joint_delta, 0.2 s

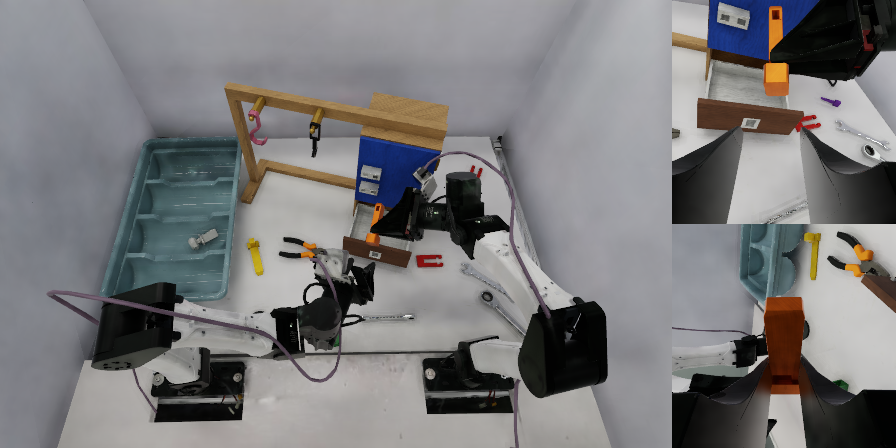R joints 11 72 50 -13 -53 42, 268 -102 227, 34 87 -36, 17 -43 -89, 22. L joints -84 86 40 42 -60 -23, 186 -57 218, 92 -39 -3, -36 -87 34, 48. Camera -167 10 942, 53 -2 -85, -2 -100 1

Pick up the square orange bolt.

R500497502506492500478 L494508514509479504501
